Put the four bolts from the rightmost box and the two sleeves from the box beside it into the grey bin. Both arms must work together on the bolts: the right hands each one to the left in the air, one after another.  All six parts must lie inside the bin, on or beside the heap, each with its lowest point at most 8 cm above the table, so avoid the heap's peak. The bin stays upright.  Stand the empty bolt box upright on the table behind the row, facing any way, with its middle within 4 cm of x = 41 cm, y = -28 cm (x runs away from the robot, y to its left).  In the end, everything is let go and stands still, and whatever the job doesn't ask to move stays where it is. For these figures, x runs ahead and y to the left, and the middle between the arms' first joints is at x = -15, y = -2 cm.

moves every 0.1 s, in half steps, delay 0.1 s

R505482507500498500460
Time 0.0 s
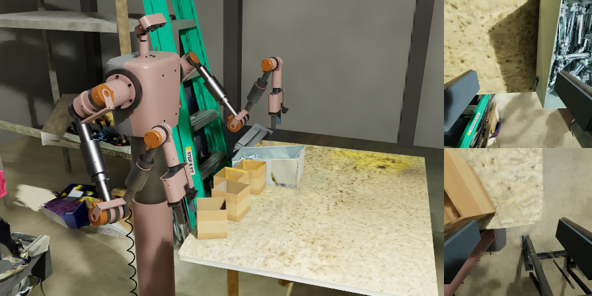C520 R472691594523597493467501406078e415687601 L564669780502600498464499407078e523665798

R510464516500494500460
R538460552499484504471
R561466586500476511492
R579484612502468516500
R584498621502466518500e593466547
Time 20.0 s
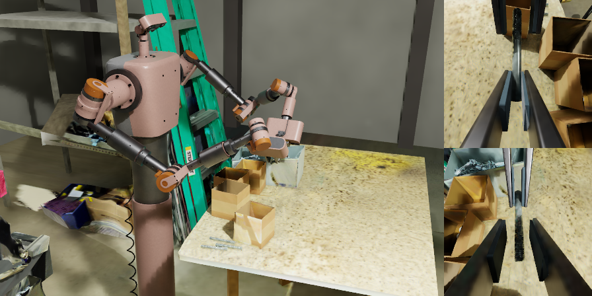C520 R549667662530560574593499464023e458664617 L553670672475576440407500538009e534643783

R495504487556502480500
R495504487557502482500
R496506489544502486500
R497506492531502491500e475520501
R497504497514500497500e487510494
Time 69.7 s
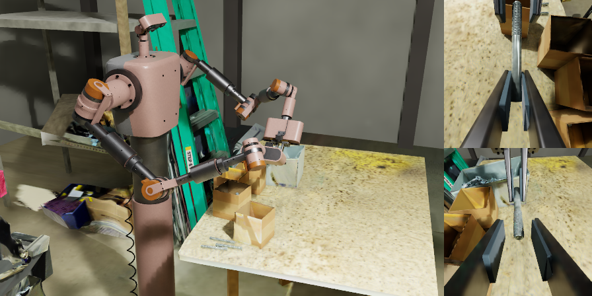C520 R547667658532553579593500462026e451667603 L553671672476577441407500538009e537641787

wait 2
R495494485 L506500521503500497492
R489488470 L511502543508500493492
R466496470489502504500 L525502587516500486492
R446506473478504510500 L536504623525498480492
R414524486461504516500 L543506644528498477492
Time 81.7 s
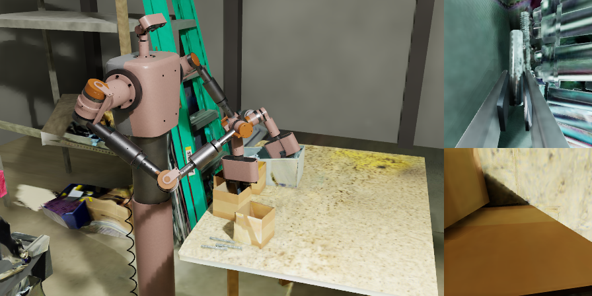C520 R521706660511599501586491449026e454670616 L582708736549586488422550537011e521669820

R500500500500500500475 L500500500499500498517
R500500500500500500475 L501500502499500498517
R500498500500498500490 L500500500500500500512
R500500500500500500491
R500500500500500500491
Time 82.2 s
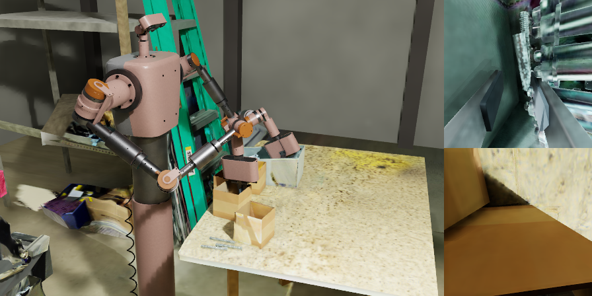C520 R521706660511599501586491450011e454669616 L582708736549586488422550537027e521669819

hold
R497484499 L494486502501500504500
R497468497 L491470503503500508500
R497446497 L483434506508500516500
R495430498 L475406507511500524500
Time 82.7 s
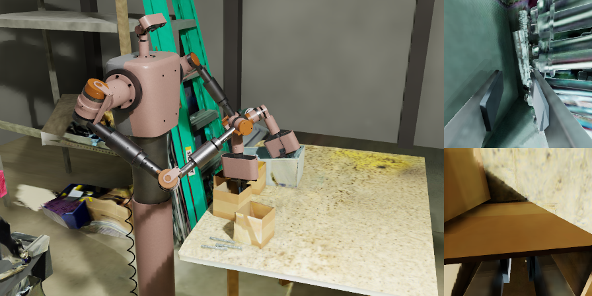C520 R520700659510599500586491450011e457667616 L580703738543590492418543539027e524665816

R494402496 L470380505511500526500e546442432
R494380494 L466374506512500528500e545434424
R515388501524496489491 L464384470499500532500
R535408509546494479491 L462396437488502536500
R550446510561494474491e463538481 L462428401472502535500
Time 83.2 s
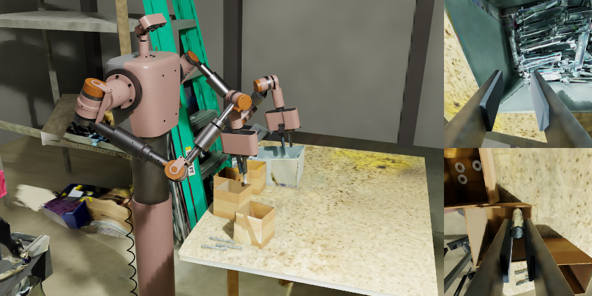C520 R522676660516598512587492451011e462660616 L572677736520598496411520541027e533654801

R557478511568492471491e440562488 L467454380460502531500
R557494511571492472491 L467470374456502531500
R557494509571492472491 L467472374458500530500
R559494511572494474491 L467472374458500530500e492492465
R559494511572494476491 L467472374458502530500e495492474
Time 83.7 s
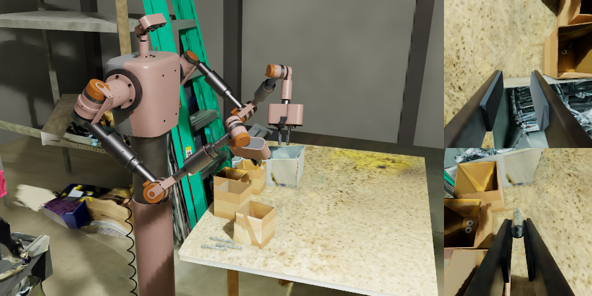C520 R538670664535562570590496457011e449673615 L562666702490590459408507538027e531649784

R557494509572492476491 L471480391465502526500
R555492510570492475491 L474488403472500523500
R541494509551496484491 L474508416484500514500
R527496505535498492491 L474524427492500507500e501494491
R512496504518498496491 L477530447e510492509
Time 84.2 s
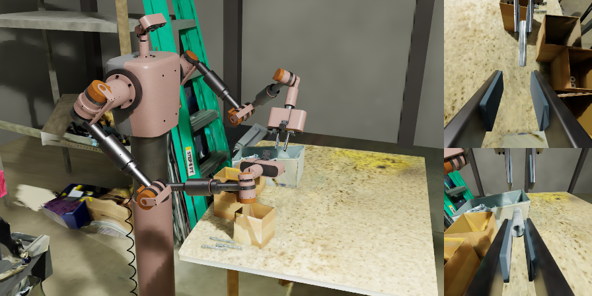C520 R549669666537514592593499462011e445678621 L555664677476576440407500537027e528649777

R504498501506500500491e500498487 L484534467
Re496500482 L492530477
L493526479e507494508
L494516489e511492513
L498508501
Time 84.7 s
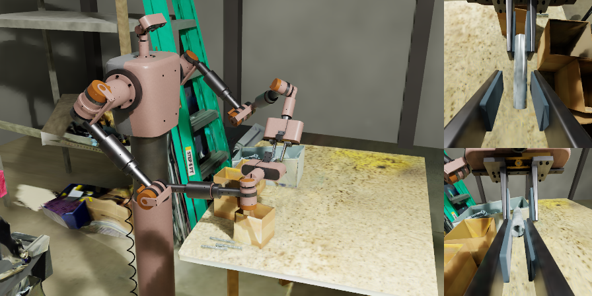C520 R550669667537511592593500462011e445677621 L551671671475576440408499538027e529648778

hold
hold
hold
L502500499500500500472
L500500500500500500472
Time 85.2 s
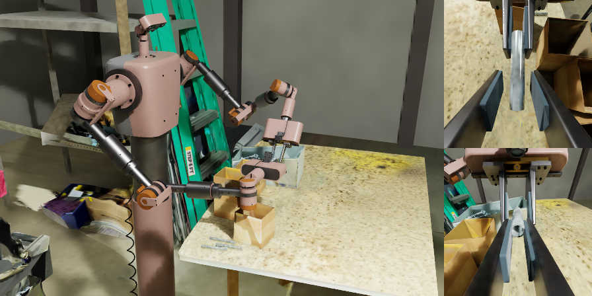C520 R550669666538511592593500462011e445677621 L552671671475576440408499538019e530648779

L500500500500500500489
L500500500500500500489
L500500500500500500489
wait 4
R500500500500500500514
R500500500500500500511
R500500500500500500506
hold
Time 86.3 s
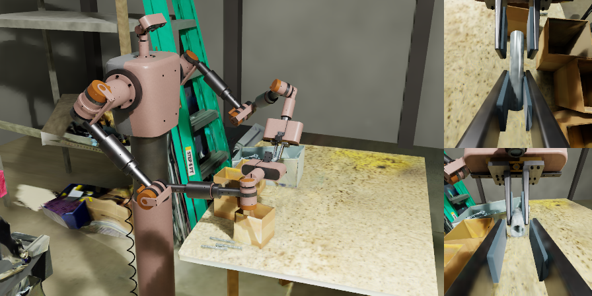C520 R550669666538511592593500462021e445677620 L552671671475576440408499538011e530648779

hold
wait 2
R493498481 L505500515505500496490
R485494465 L509500531508500493490
R471498449493508509500 L521502569519500487490
R457504439487516517500 L528504601527500482490e537474561
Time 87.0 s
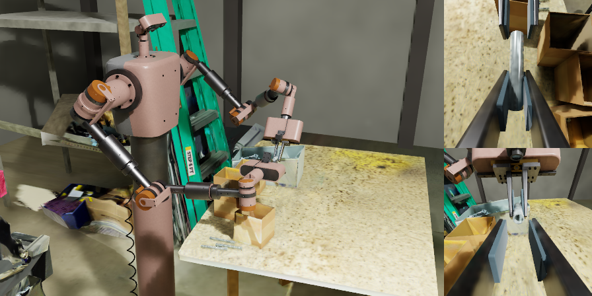C520 R547667661539513591592502460021e441679616 L554671678479581445407501538011e532646783

R431514421475532530500 L537504621532498476490e540470571
R410520405466544542500 L538504629533500473490
R396520395459548545500 L537504631534500475490
R393522392458548549500 L539502631535498474490
R392522388458548549500 L539502631535500474490
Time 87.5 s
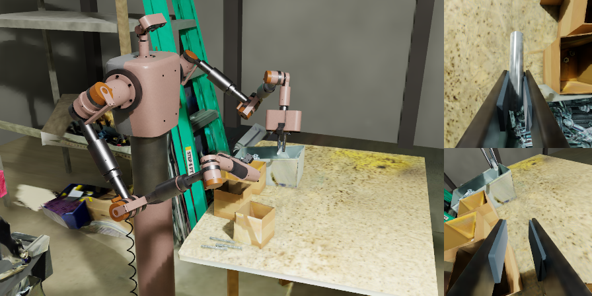C520 R525672637555554564565520427021e426684603 L563673710499596472408510538011e539641798

R394520387458548549500 L537502631535500474490
R394516389456548550500 L536504625532498476490e507498549
R396514389456548550500 L533502616530500478490e500506542
R396524393461550544500 L521502582522500486490
R396536399466552540500 L513502553514500491490
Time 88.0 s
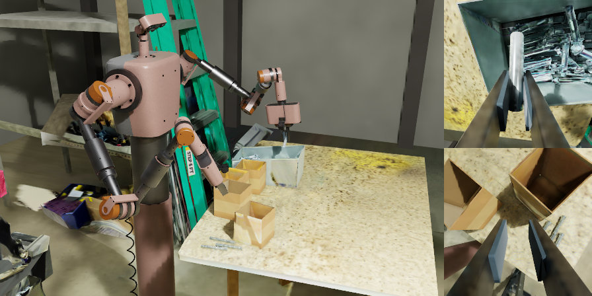C520 R500677612541589520522512403021e422679589 L571673737517599497410516541011e542639808

R405566424481550518500 L507502525507500495490
R417590447490548497500 L503500508
R435580468495536491500 Le495512493
R455556482497522492500 Le493516492
R480526492499510496500
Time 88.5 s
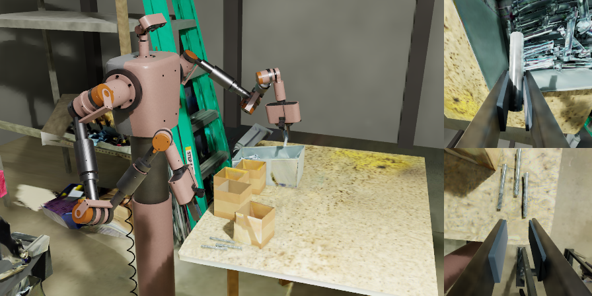C520 R480693597536593494482500402021e402684586 L572673742520598502411517542011e542639811

R490510497
hold
hold
R508512497501500496500 L508520499495500493490
R512526493500500494500 L514538497493500488490
R519552489497500491500 L527582492489500474490
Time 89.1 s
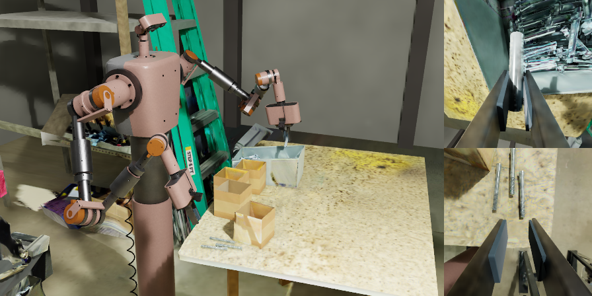C520 R480697596539592492479500402021e393686589 L574676742524597500412522542011e538645813

R529568485496500484500 L539616490485498465490
R523568487498500488500 L532616495487498469490e436598546
R516560490499500492500 L526598497489500474490e433592533
R511548494 L516576496492500484490
R508538497499500498500 L506560498497500492490
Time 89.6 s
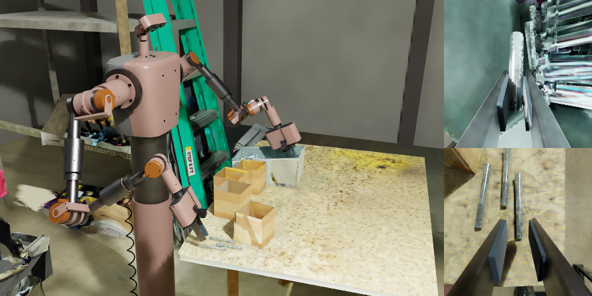C520 R486710592548587490479500402021e380688592 L582699740547588490420547537011e529661822

R504532499 L504546499
R502528499 L503542501e466538495
R502516499 L503524501e472532493
R500506500 L497510499
hold
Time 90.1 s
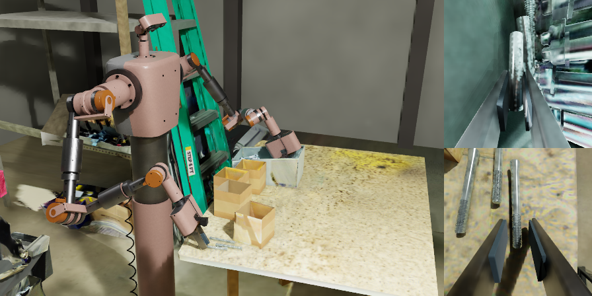C520 R487716591549587489479500402021e377688594 L584707739550586489422551536011e522668822

hold
hold
R500500500500500500480 L498502501499500498517
R500500500500500500480 L500502500499500498517
R500500500500500500493 L498502501500500500511
